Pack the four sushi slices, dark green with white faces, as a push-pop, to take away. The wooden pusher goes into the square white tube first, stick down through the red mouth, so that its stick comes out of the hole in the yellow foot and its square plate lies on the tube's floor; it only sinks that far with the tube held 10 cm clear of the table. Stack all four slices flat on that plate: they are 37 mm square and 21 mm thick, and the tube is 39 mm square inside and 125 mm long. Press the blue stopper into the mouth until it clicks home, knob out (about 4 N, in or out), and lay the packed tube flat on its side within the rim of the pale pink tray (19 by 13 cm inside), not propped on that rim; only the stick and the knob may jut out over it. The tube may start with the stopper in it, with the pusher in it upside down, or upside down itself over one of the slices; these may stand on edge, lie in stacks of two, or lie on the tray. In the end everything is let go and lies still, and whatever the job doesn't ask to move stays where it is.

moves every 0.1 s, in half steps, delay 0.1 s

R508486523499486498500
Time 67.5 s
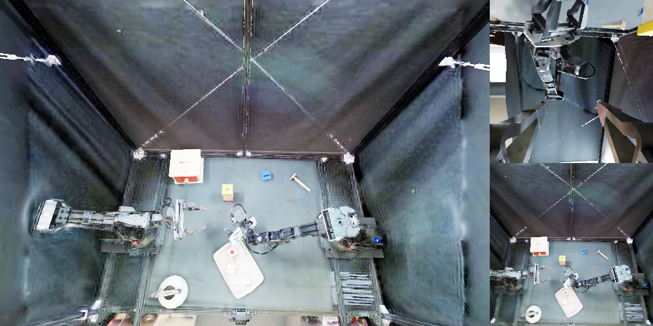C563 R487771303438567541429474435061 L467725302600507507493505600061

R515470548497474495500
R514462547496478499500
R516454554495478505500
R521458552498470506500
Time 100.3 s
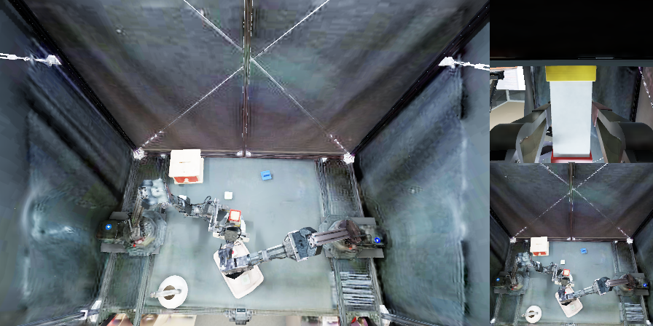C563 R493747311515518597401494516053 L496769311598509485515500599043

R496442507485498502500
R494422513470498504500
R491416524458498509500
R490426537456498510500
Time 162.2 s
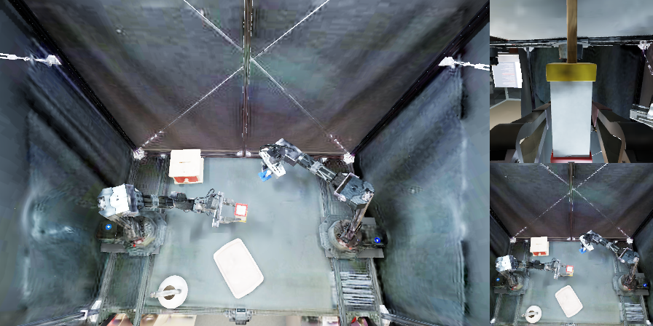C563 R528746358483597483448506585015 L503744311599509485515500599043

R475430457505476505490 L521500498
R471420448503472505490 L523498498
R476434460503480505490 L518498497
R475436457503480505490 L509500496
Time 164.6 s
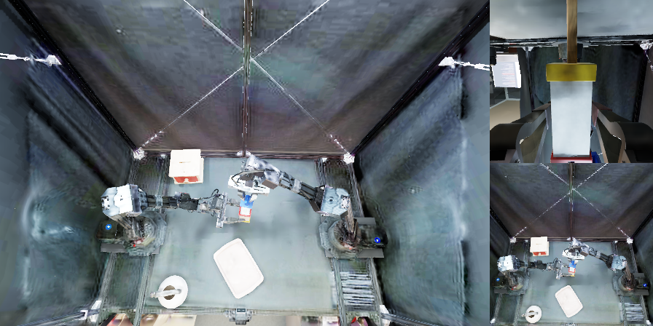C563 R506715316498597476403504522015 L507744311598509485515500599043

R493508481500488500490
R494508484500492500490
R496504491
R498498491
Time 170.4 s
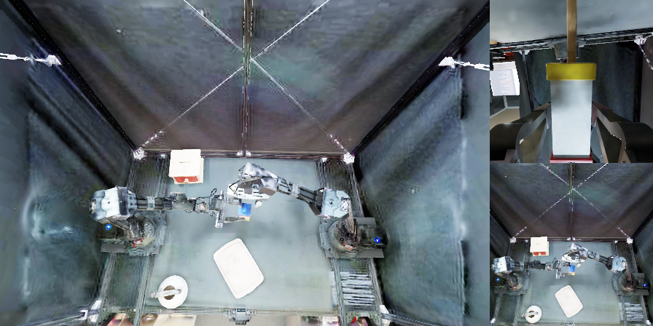C563 R508717310504597476401507513045 L506738310598515490512491599043

R582458532502504509500 L495506451531500530490
R582460532502504507500 L495512451525502530490
R570464526502502507500 L496512462518502524490
R542472514502502507500 L496518457521504527490
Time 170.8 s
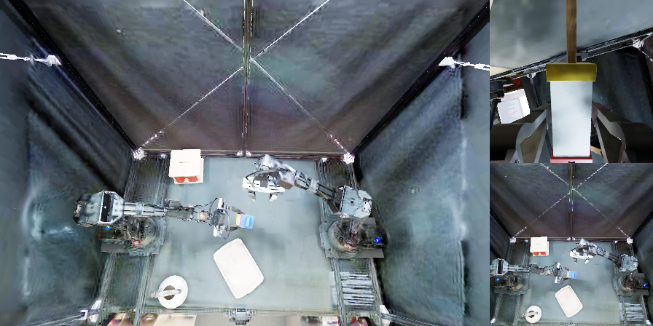C563 R522712315503597475401506514046 L505738301595532493516475595043

R519478505502502507500 L495522451524506532490
R508482502 L494526442525510538490
R504482501 L493530438522510540490
R502482501 L492534442522512540490
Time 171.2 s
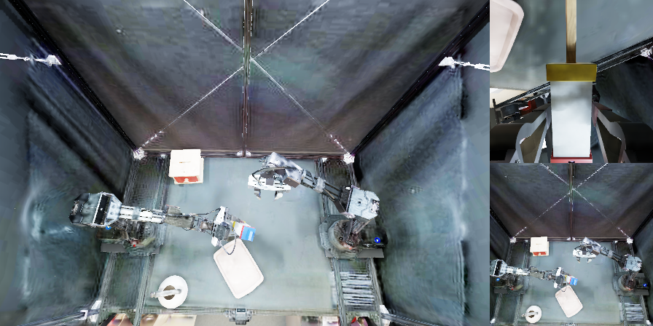C563 R525711316502597475401506514046 L503742293586550495525466590043

R501486502 L493534444524514540490
R501490502 L492542446519514543490
R500492500 L490546447519514543490
R500494500 L490548447518514545490
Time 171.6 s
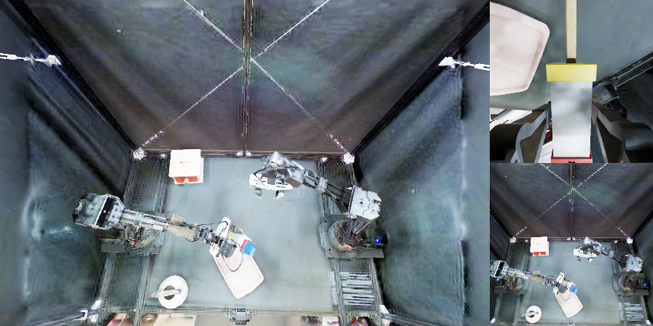C563 R526710316501597476401504515046 L501746283572569496542462582043

R498496499 L492544448519514543490
R498496499 L489546449518514545490
L491544452517514544490
L490546456517514544490
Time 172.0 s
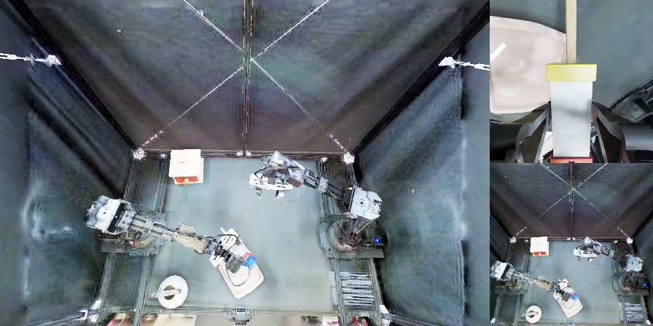C563 R525709316500597476401504515046 L500753274552585498558466574043

L489546457515516544490
L489546459515516544490
L488548463514516546490
L489550466512514547490
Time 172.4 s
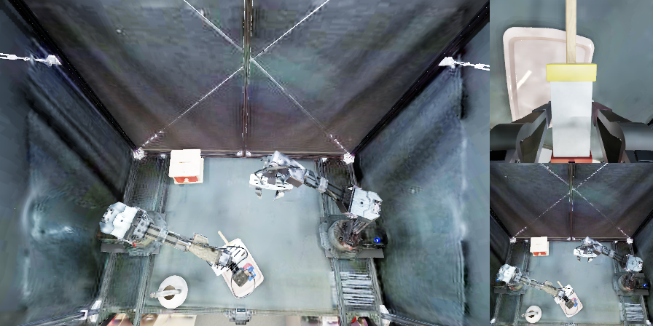C563 R525709316500597476401503515046 L498761267529596501573477565043

L488548470510514546490
L488548476508512544490
L492544485507510540490
L491534489505508533490
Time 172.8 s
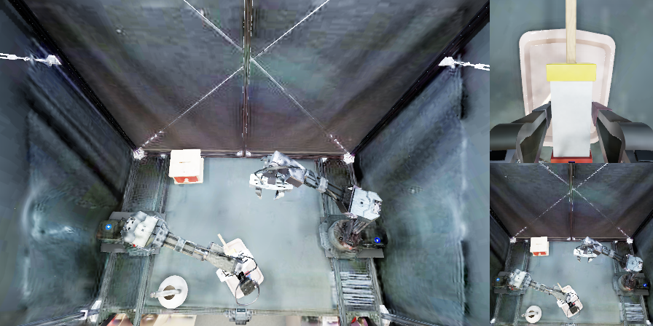C563 R525709316500597476401503515046 L497769262504600504582495558043

L491528493505506520490
L494524498504502509490
L496520501
L496518501
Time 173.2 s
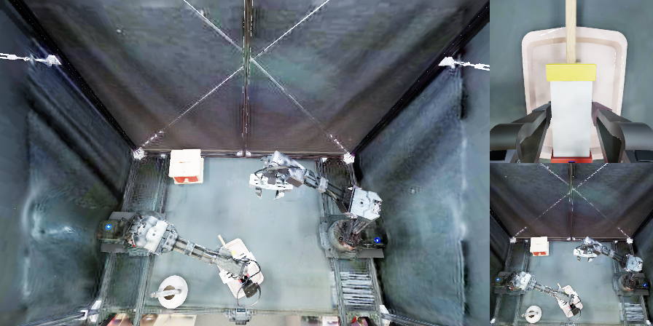C563 R526709316500597476401503515046 L497773261494600505583502555043

L494520500
L491524502503500505490
L489524503505500505490
L486518504504502507490
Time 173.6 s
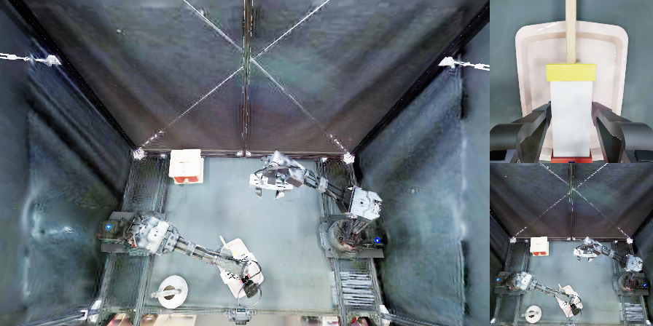C563 R526709316500597476401504515046 L498776261496600504583501555043

L484514504504502507490
L486510504504500507490
L486508504505500505490
L486508504505500505490
L487508502503500505490
L489506501
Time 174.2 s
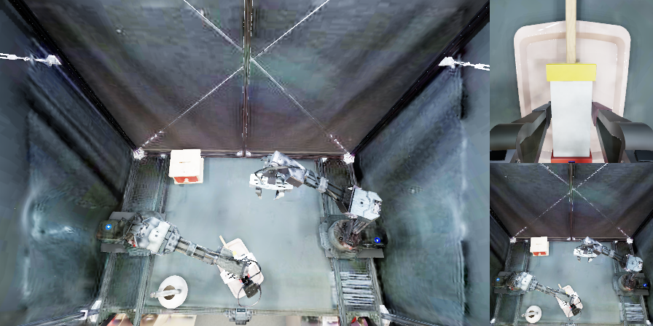C563 R526709316500597476401503515046 L497777261494600505583502555043

L491504502
L496502501
hold
hold
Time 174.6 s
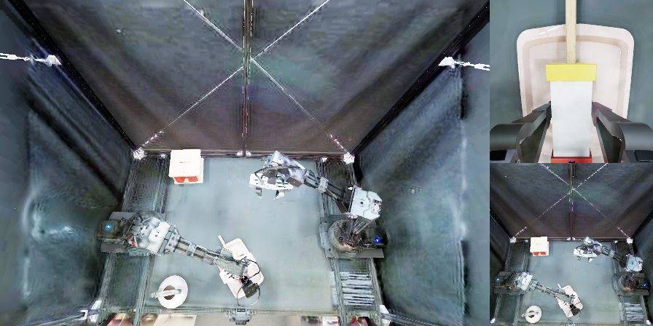C563 R526709317500597476401503515046 L496777261493600506584503555043

hold
L499500502500500500516
L500498500500500500516
L502480501500500500514
L500464500
L505448497
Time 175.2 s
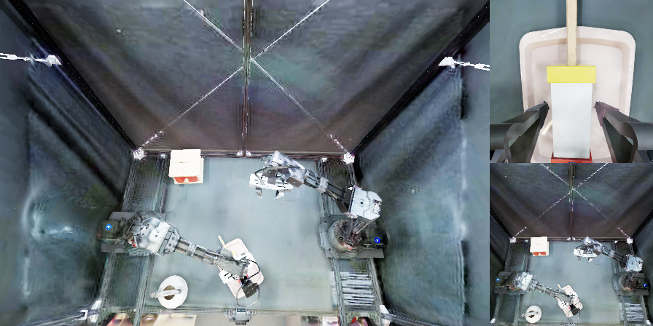C563 R526709317500597476401503515046 L495777262491599506583504555057

L510434494
L491416502498500493500
L470402504498502493500
L445422509497502495500
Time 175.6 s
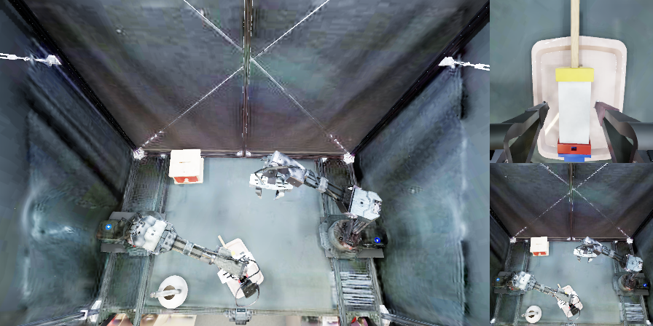C563 R526709317500597476401503515046 L494768262491599507583504555057

L428452513
L440476512
L438484512
L432490514
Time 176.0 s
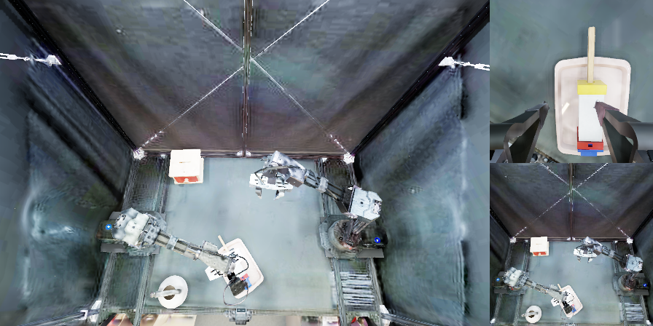C563 R526709317500597476401503515046 L483760265491599506584504555057

L441492510
L438492512
L434494514
L434494512
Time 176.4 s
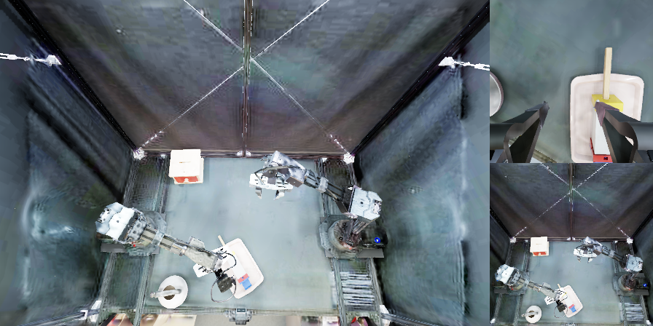C563 R525709317500597476401503515046 L471759267492599506584504555057

L459496507
L465496505
L467494505
L467492505
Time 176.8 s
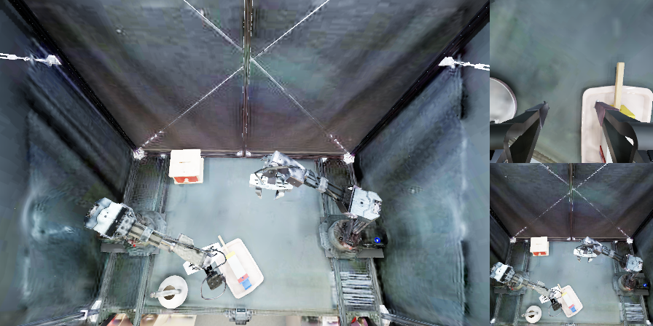C563 R525709317500597476401503515046 L463758269492600506584503555057

L474494505
L479494502
L481496503
L482498503
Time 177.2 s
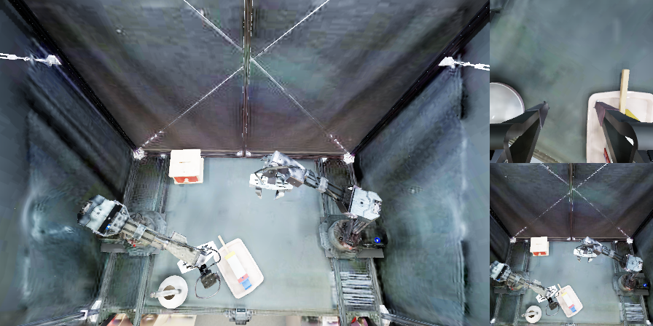C563 R525709317500597476401503515046 L458756270493600506584503555057

L483498501
L482498503
L487498502
L492502500
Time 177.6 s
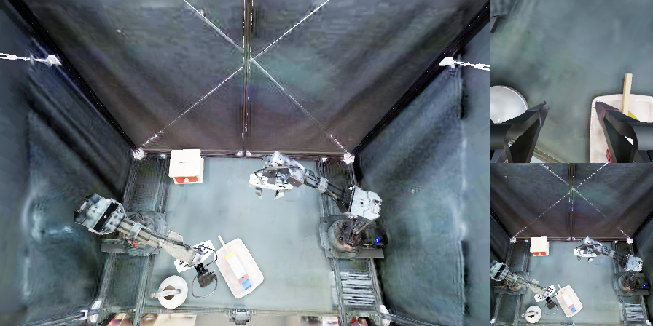C563 R525709317500597476401503515046 L456755271493600506584503555057

L496502499
hold
L499502498
hold
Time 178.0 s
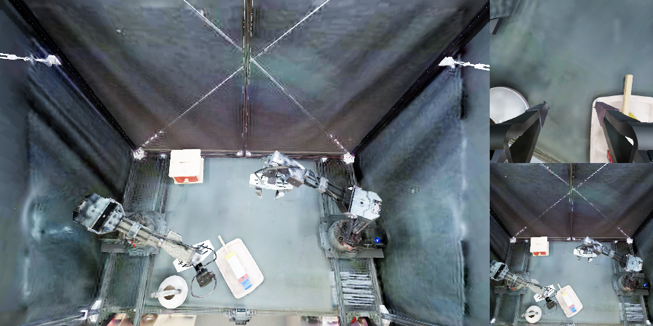C563 R525709317500597476401503515046 L455755271493600506584503555057

hold
hold
hold
hold
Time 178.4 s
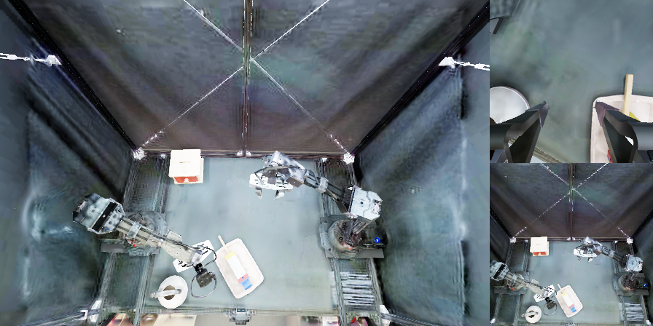C563 R525709317500597476401503515046 L455755270493600506584503555057

hold
hold
hold
hold
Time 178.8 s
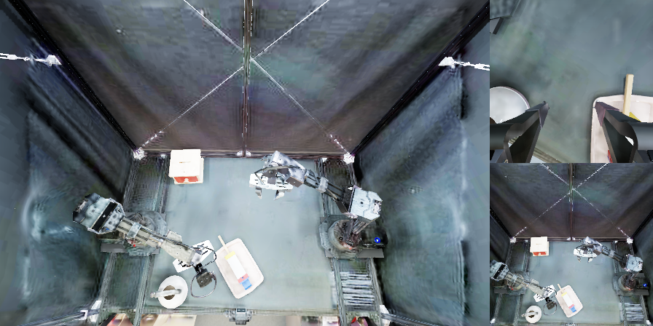C563 R525709317500597476401503515046 L455755270493600506584503554057

hold
hold
hold
hold
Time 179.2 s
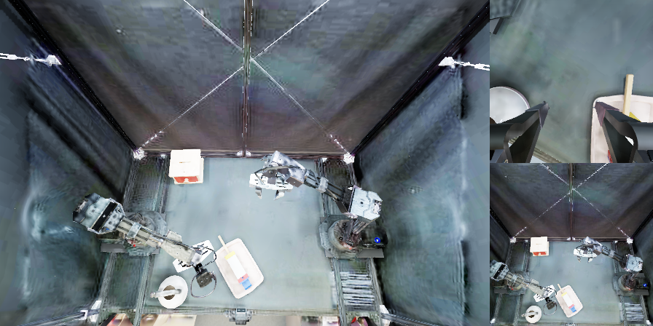C563 R525709317500597476401503515046 L455755270493600506584503554057

done
